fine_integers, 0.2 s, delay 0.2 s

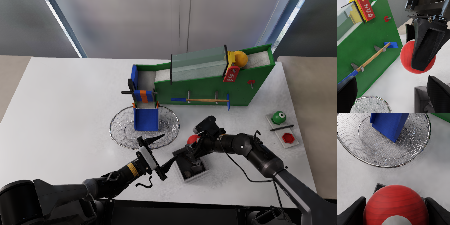R 249 -64 171, 28 57 -77, 69 -68 -24, 65. L 215 33 198, 65 -75 -13, -74 -58 -34, 82. Camera 3 0 875, 46 5 -89, 6 -100 -2
24870,-6429,17078,-24286,-9040,-6761,6519,21466,3264,19764,17673,-12161,18143,8210

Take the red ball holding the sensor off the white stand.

25545,-2918,19018,-23332,-9818,-7453,5342,21481,3267,19755,17669,-12173,18135,8250
